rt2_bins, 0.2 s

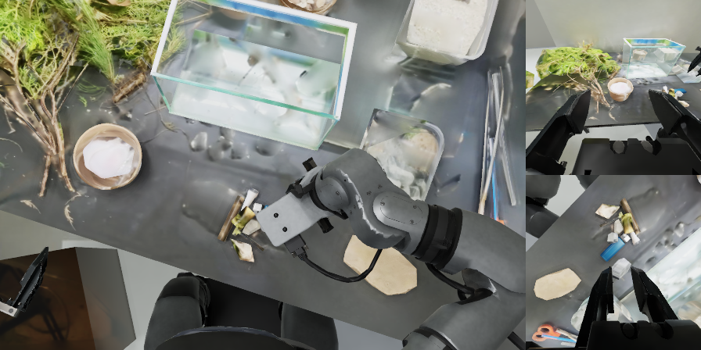R 220 -78 102, -5 24 -97, 83 56 9, 25. L 160 281 178, 89 -37 -26, -37 -93 6, 80. Camera 146 5 850, 15 -4 -99, 1 -100 5

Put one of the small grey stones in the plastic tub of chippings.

0 127 129 127 129 129 130 194 128 128 128 128 128 128 0
